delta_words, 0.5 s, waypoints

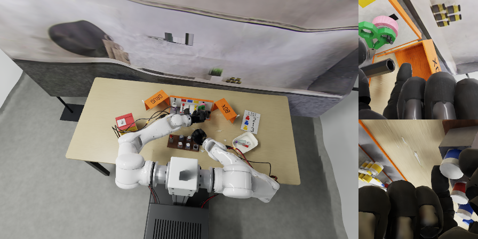R 139 1323 529, -4 100 9, 42 10 -90, 19, tips -36 -147 185, -18 -169 182, -25 -129 97, -21 -133 86, 2 -125 79. L 169 1237 706, 16 44 88, 99 -8 -14, 47, tips -46 118 203, -24 174 200, -20 121 109, -9 124 99, 0 122 84. Camera 1372, 1 89 46, 100 -1 0

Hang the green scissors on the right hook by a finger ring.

R up 8 tipaway 0 close 19t500500500i500499500m500500500l500500500 L left 28 up 43 near 35 tipnear 17 cw 2 tipright 22 close 1r500500500
